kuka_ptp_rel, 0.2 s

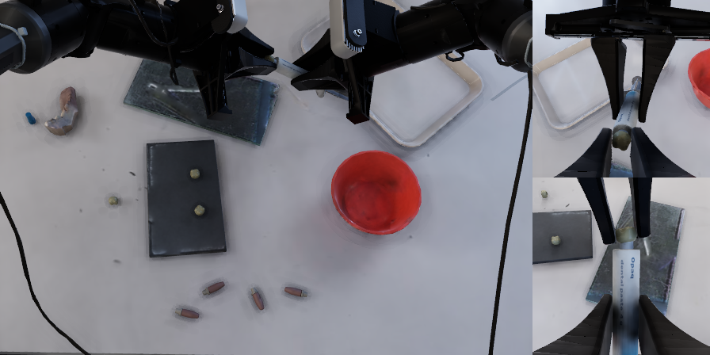R joints 0 122 -84 59 64 -116, 408 -68 113, 2 77 -63, 100 0 4, 16. L joints -24 116 -79 -77 47 117, 405 -15 144, 21 -81 -55, -98 -15 -15, 13. Camera 4 8 704, 41 -5 -91, 2 -100 6

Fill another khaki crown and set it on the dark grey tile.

R: PTP_REL {A1 0.00, A2 0.00, A3 0.00, A4 0.00, A5 -0.07, A6 0.00}
R: GRIP(0.0)
L: PTP_REL {A1 -0.09, A2 0.20, A3 -0.08, A4 -0.14, A5 -0.10, A6 0.13}
L: GRIP(0.0)
